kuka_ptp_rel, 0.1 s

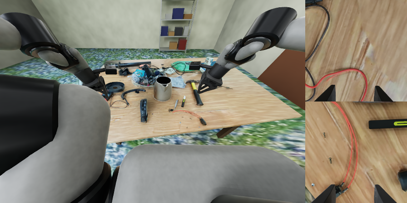R joints -76 75 -56 -132 45 66 -49, 407 -169 184, 12 24 -96, 91 -42 1, 29. L joints -37 126 -19 -144 56 31 -57, 369 292 184, 11 -23 -97, -91 -42 0, 30. Torso joints 333. Base. Camera 64 59 449, 70 2 -71, 2 -100 -1

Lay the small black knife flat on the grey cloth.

R: GRIP(30.0)
SET_base({forward 4.9, left -0.1, turn_left 0.00})
